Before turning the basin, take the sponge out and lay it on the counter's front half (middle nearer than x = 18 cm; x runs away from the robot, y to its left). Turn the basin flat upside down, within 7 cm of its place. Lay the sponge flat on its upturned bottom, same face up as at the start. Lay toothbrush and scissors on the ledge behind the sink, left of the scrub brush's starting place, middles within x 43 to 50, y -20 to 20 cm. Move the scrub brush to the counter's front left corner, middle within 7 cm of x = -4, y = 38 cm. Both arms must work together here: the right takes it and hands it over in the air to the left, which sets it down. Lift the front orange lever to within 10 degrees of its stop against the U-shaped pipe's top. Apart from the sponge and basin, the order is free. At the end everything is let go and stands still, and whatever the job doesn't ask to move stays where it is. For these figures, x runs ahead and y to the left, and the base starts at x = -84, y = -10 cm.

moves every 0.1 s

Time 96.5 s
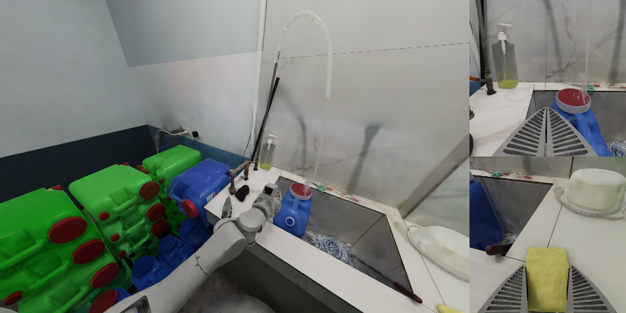C530 R665658267525564573595497470065e572573169 L553626374553531579583498444000e433607266 E500530

R500499500500500500486
R500491500
R500482500
R501469499
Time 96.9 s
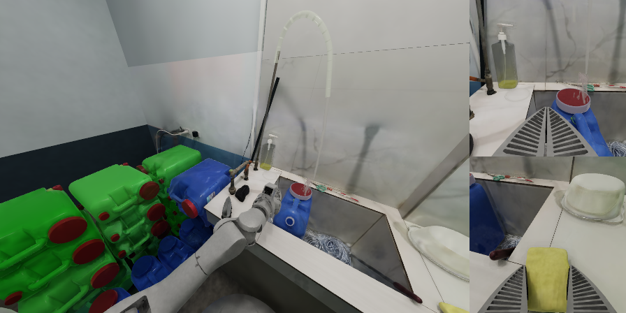C530 R665653267525564573595498470065e572571168 L553626374553531579583498444000e433607266 E500530

R500460498
R500462498
R499467497
R499477497
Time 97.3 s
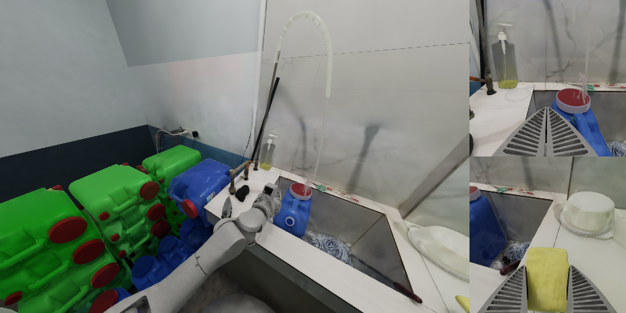C530 R665639267525564573595497470065e572564164 L553626374553531579583498444000e433607266 E500530

R499485498
R500492499
R500497499
hold
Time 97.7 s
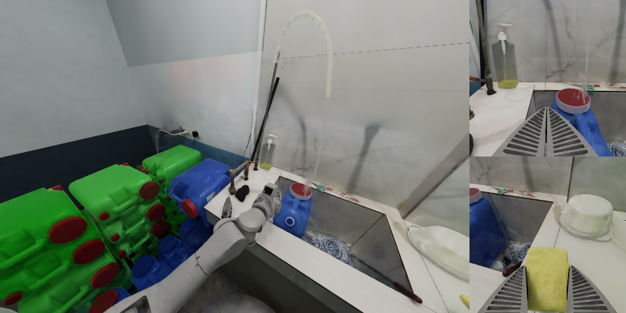C530 R665636267525564573595497470065e572562164 L553626374553531579583498444000e433607266 E500530

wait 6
R508498507501502498490
R516497514502504497490
R528495529503507494490
R539493540504510491490
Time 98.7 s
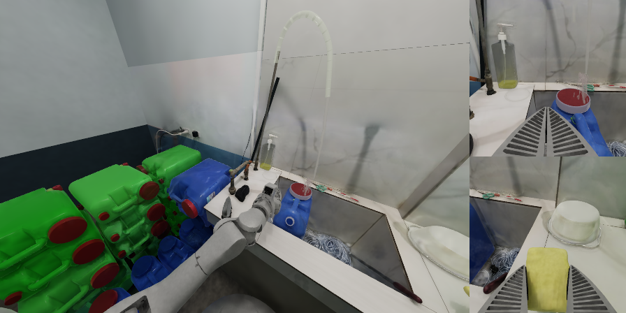C530 R673635271533562571593493463065e574565165 L553626374553531579583498444000e433607266 E500530

R543492549504511492490
R545493552504511494490
R545492554504511496490
R546493553503512499490
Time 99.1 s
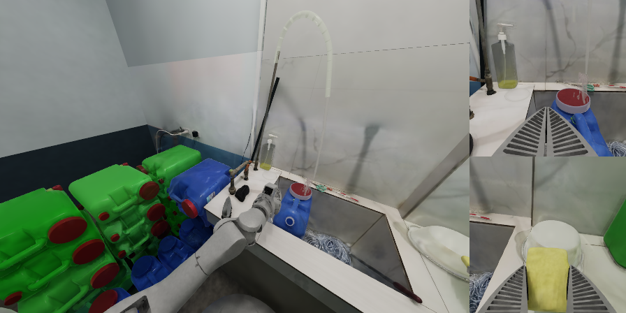C530 R695632290553554565582486444065e587580181 L553626374553531579583498444000e433607266 E500530

R546493554501512503490
R547491554501512506490
R548488553501511509490e550515582
R547488551500511510490e547504588
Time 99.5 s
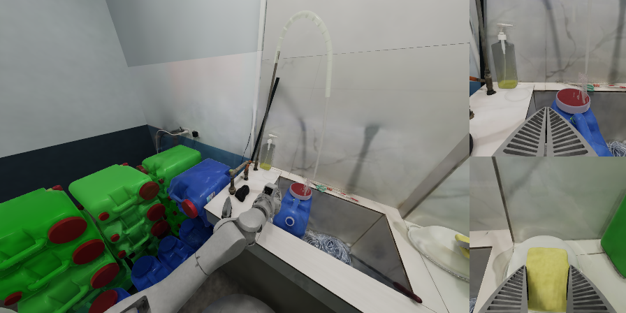C530 R715631308558561554572493430064e605588206 L553626374553531579583498444000e433607266 E500530

R534498540501508507490
R520510529501504504490
R510516512501502502490
R506511505
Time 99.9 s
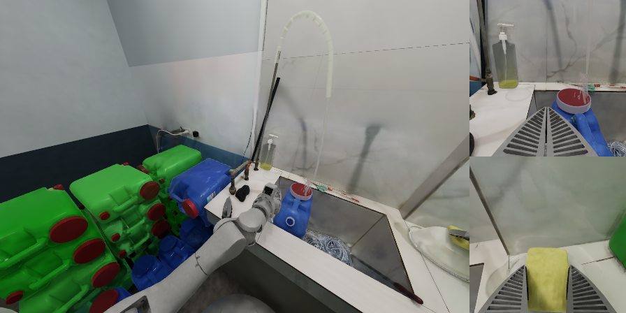C530 R722635317557564551568498426064e612588222 L553626374553531579583498444000e433607266 E500530

R502509502
R501506501
R501503501
R501502501
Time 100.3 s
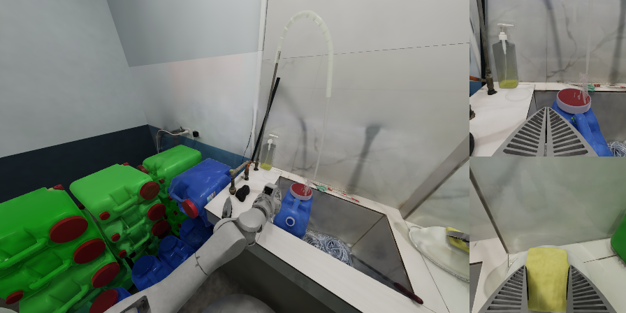C530 R722637317557564551568498426064e611589222 L553626374553531579583498444000e433607266 E500530

hold
hold
hold
hold
hold
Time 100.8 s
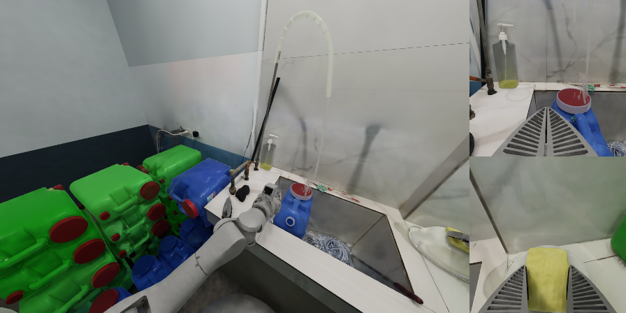C530 R722637317558564551568498426064e611589222 L553626374553531579583498444000e433607266 E500530

hold
R500499501500500500529
R500499500500500500529
R500499500500500500520
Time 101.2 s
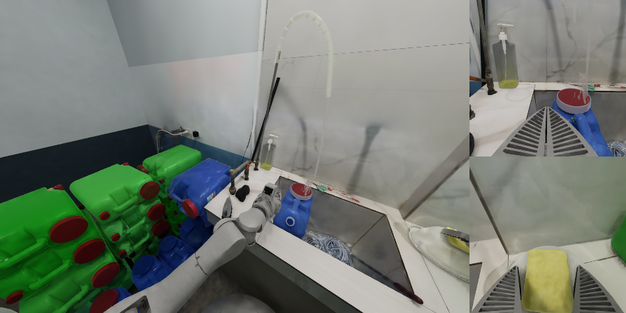C530 R722637318558564551568498426090e611589222 L553626374553531579583498444000e433607266 E500530

R499499499
R497493497
R494487495
R487479489
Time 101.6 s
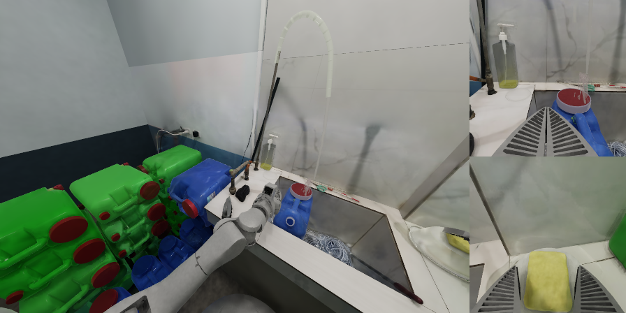C530 R721633316558563551567498426092e611589221 L553626374553531579583498444000e433607266 E500530

R482473484
R480477482
R480483483
R485489487
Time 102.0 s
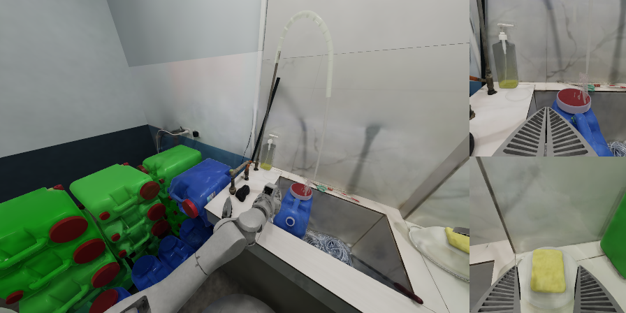C530 R715624311558563551567498426092e609589217 L553626374553531579583498444000e433607266 E500530

R490493491
R495497495e502494489
R498499498e503493491
R501499498
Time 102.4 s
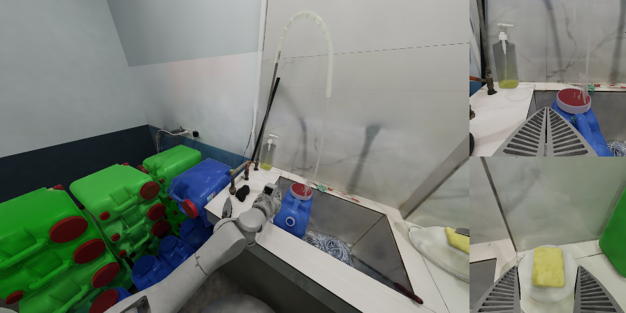C530 R712622309558564551568498426092e609588213 L553626374553531579583498444000e433607266 E500530

hold
hold
hold
hold
hold
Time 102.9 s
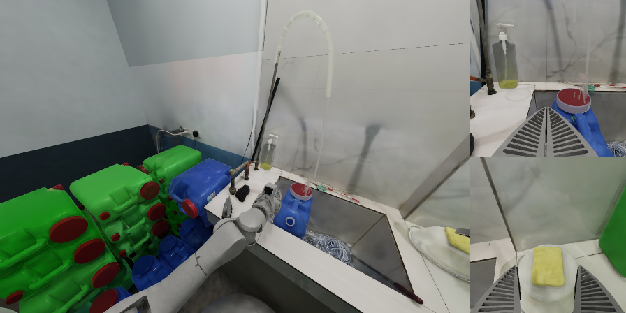C530 R712623309558564551568498426092e609588213 L553626374553531579583498444000e433607266 E500530

hold
hold
hold
hold
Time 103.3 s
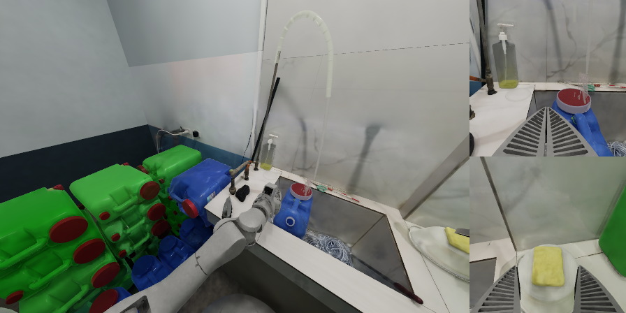C530 R712623309558564551568498426092e609588213 L553626374553531579583498444000e433607266 E500530

hold
hold
hold
hold
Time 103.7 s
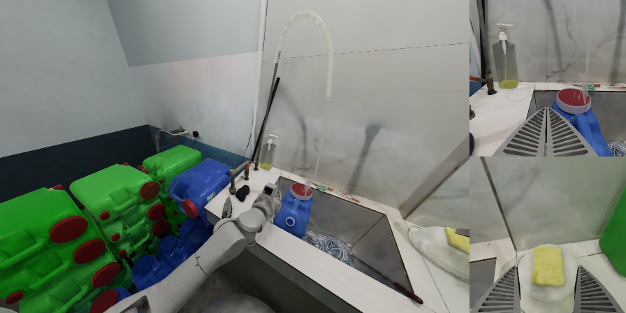C530 R712623309558564551568498426092e609588213 L553626374553531579583498444000e433607266 E500530

hold
hold
hold
hold
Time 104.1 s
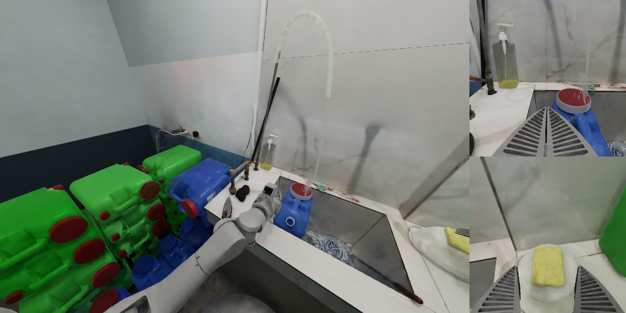C530 R712623309558564551568498426092e609588213 L553626374553531579583498444000e433607266 E500530

done
